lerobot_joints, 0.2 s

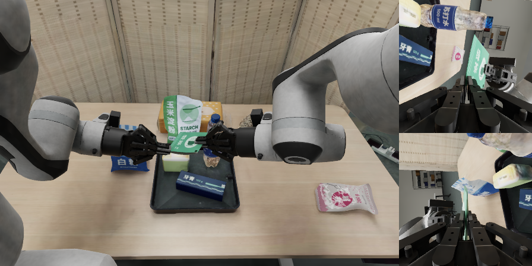R joints -1 -13 20 -158 110 125 -99, 398 27 237, 30 88 -37, -12 -35 -93, 4. L joints 5 3 13 -151 -73 96 11, 386 131 214, 9 -97 -24, 16 -22 96, 4. Camera -73 26 722, 72 1 -69, 5 -100 3
{"right_j1.pos": -1.4, "right_j2.pos": -12.6, "right_j3.pos": 20.0, "right_j4.pos": -158.2, "right_j5.pos": 110.5, "right_j6.pos": 124.7, "right_j7.pos": -98.9, "right_grip.pos": 4, "left_j1.pos": 5.4, "left_j2.pos": 2.9, "left_j3.pos": 12.5, "left_j4.pos": -150.6, "left_j5.pos": -73.0, "left_j6.pos": 95.9, "left_j7.pos": 11.2, "left_grip.pos": 4}

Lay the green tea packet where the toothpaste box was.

{"right_j1.pos": -1.4, "right_j2.pos": -12.4, "right_j3.pos": 19.8, "right_j4.pos": -158.1, "right_j5.pos": 110.2, "right_j6.pos": 123.9, "right_j7.pos": -99.0, "right_grip.pos": 0, "left_j1.pos": 5.4, "left_j2.pos": 2.9, "left_j3.pos": 12.5, "left_j4.pos": -150.6, "left_j5.pos": -73.0, "left_j6.pos": 95.9, "left_j7.pos": 11.2, "left_grip.pos": 0}
